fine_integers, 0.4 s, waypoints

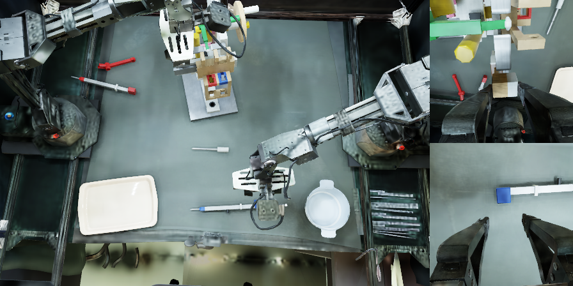R -186 -117 70, -27 -5 -96, -8 100 -3, 40. L 104 105 282, -1 3 -100, -97 -22 0, 29. Camera -303 -5 972, 27 2 -96, 4 -100 -1
-18563,-11656,6971,1146,-28584,613,3986,10414,10542,28159,-24406,19423,388,2922

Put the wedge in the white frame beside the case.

-18547,-11657,6965,1156,-28594,601,4016,10373,10658,27592,-24376,19477,400,0
